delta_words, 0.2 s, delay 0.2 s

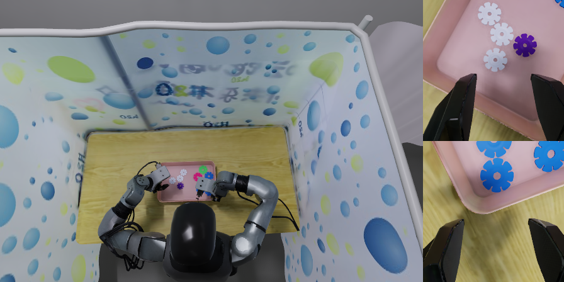R 36 1044 169, -10 99 8, 34 -4 94, 50. L -180 1045 214, 46 85 26, 50 -1 -87, 42. Camera 1134, 2 93 36, 100 -2 0

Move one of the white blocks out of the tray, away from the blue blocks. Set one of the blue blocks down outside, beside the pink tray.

R left 10 down 1 away 8 tipnear 1 ccw 1 tipright 2 close 1 L right 4 down 1 away 8 cw 2 tipleft 1 close 1
